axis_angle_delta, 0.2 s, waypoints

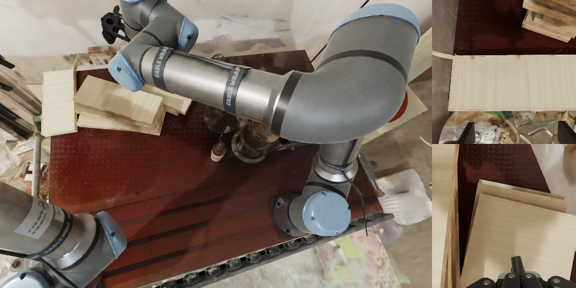R 617 60 153, 18 12 -98, 91 -39 12, 0. L 638 481 135, 0 -38 -93, -100 0 1, 88. Camera 83 -1 748, 30 -19 -93, -24 -96 12

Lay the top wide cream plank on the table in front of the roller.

right position: -4.6 -10.5 -1.6; rotation: 0.04 0.48 -0.88 8.4; gripper: 0.0
left position: 0.0 0.0 0.1; rotation: 0.70 -0.49 -0.52 0.3
